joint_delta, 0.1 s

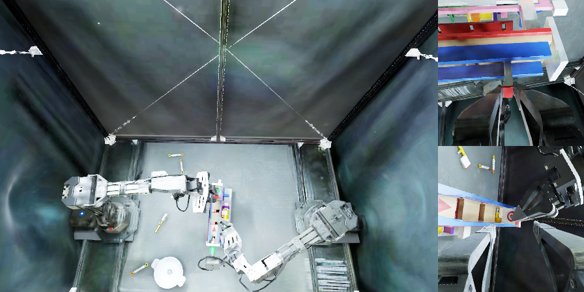R joints 31 14 -5 -66 86 15, -55 -6 288, 77 49 -41, 40 13 91, 40. L joints 7 -1 4 0 57 -169, 48 8 253, 4 -50 -86, 99 -6 9, 9. Camera -219 19 1244, 45 -2 -89, 1 -100 2

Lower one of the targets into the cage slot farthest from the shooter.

R500500500500500500501 L500501511499490501491
